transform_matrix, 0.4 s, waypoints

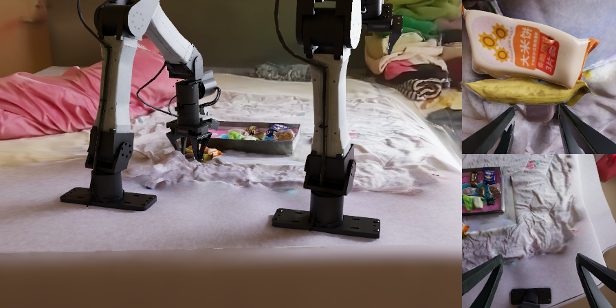R 268 -273 309, 48 -1 -88, -1 -100 1, 98. L 302 155 19, 4 -1 -100, -29 -96 -1, 54. Camera -917 -303 420, 92 26 -29, 27 -96 0
right matrix: 0.876 -0.005 0.482 0.268 -0.001 -1.000 -0.009 -0.273 0.482 0.007 -0.876 0.309; gripper: 0.098
left matrix: 0.955 -0.295 0.037 0.302 -0.295 -0.956 -0.006 0.155 0.037 -0.005 -0.999 0.019; gripper: 0.054

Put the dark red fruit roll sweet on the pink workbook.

right matrix: 0.876 -0.005 0.483 0.268 -0.001 -1.000 -0.008 -0.273 0.483 0.007 -0.876 0.310
left matrix: 0.955 -0.295 0.017 0.300 -0.295 -0.956 -0.002 0.155 0.017 -0.003 -1.000 0.014; gripper: 0.049
